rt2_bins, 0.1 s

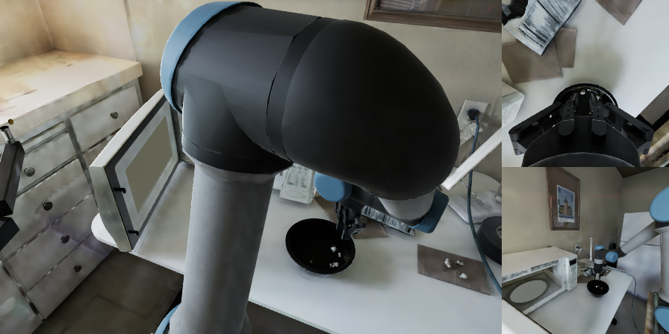R 497 -34 92, 0 0 -100, -85 -53 0, 27. Camera -129 -6 728, 75 28 -60, 35 -94 1

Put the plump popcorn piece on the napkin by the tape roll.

0 127 129 127 128 128 128 175
